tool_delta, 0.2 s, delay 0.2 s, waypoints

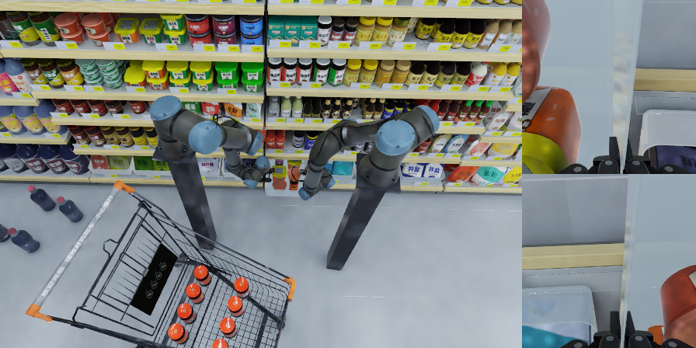R 301 1847 1258, -4 93 36, -100 -5 4, 5. L 30 1843 1267, 6 93 36, -100 6 2, 4. Camera 1951, 0 83 56, 100 0 0

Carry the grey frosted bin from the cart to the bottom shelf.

R484498515500499500495 L486501515500500500496
